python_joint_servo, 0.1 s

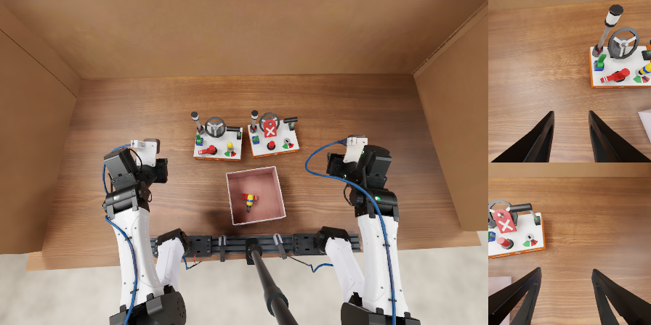R joints -9 50 45 -41 -4 -4, 269 -280 218, 70 -4 -71, -6 -100 0, 60. L joints 20 55 47 -43 15 19, 268 302 204, 66 -3 -75, -6 -100 -1, 39. Camera 31 33 899, 31 -1 -95, -2 -100 0
right.servo_j([-0.155, 0.873, 0.793, -0.707, -0.070, -0.078])
right.gripper.move(0.060)
left.servo_j([0.350, 0.962, 0.817, -0.742, 0.256, 0.339])
left.gripper.move(0.039)

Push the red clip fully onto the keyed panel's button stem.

right.servo_j([-0.155, 0.873, 0.793, -0.707, -0.069, -0.076])
left.servo_j([0.383, 1.085, 0.865, -0.744, 0.443, 0.619])
left.gripper.move(0.002)
